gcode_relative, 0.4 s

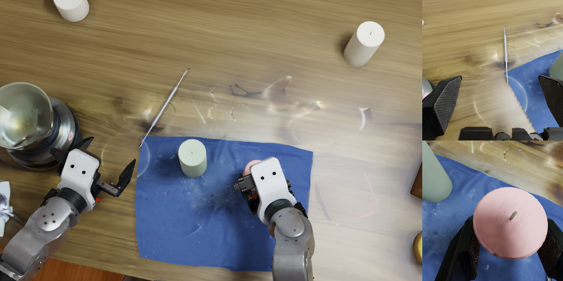R 301 -55 46, 64 43 -64, 56 -83 0, 44. L 276 195 89, 86 -24 -45, -27 -96 0, 81. Camera 117 -16 973, 24 5 -97, 21 -98 0

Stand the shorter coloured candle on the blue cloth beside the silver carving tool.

T1 G91 G1 X0.4 Y0.0 Z-4.4 A-0.1 B0.0 C0.1 S82.1
T2 G91 G1 X0.0 Y0.0 Z0.0 A0.0 B0.0 C0.0 S82.2
